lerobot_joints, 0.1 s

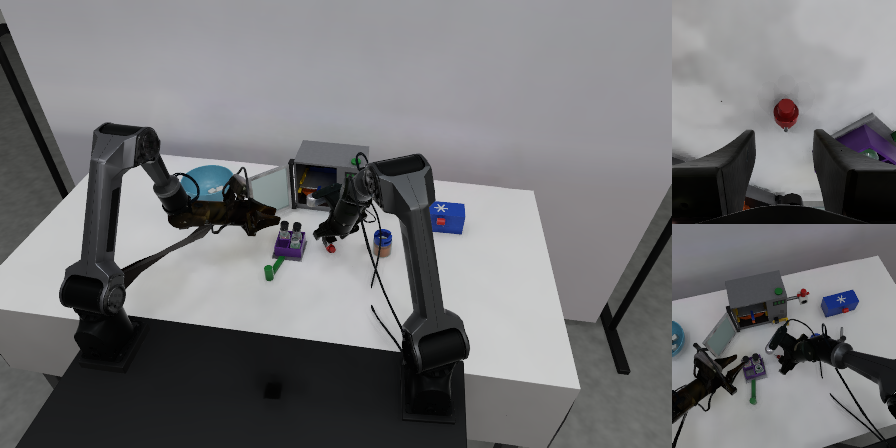R joints 22 127 -74 24 22 -39, 403 -60 59, 30 29 -91, -69 72 0, 41. L joints -6 130 -52 61 -61 -14, 408 96 103, 48 -81 -34, 86 51 0, 29. Camera -498 -229 888, 75 13 -65, 18 -98 0
{"right_j1.pos": 21.9, "right_j2.pos": 126.7, "right_j3.pos": -73.5, "right_j4.pos": 23.9, "right_j5.pos": 21.6, "right_j6.pos": -38.5, "right_grip.pos": 41, "left_j1.pos": -5.6, "left_j2.pos": 130.4, "left_j3.pos": -52.1, "left_j4.pos": 60.9, "left_j5.pos": -60.7, "left_j6.pos": -14.5, "left_grip.pos": 30}

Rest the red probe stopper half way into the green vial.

{"right_j1.pos": 22.3, "right_j2.pos": 126.7, "right_j3.pos": -73.6, "right_j4.pos": 24.1, "right_j5.pos": 21.1, "right_j6.pos": -38.7, "right_grip.pos": 42, "left_j1.pos": -5.6, "left_j2.pos": 130.4, "left_j3.pos": -52.1, "left_j4.pos": 60.9, "left_j5.pos": -60.7, "left_j6.pos": -14.5, "left_grip.pos": 29}
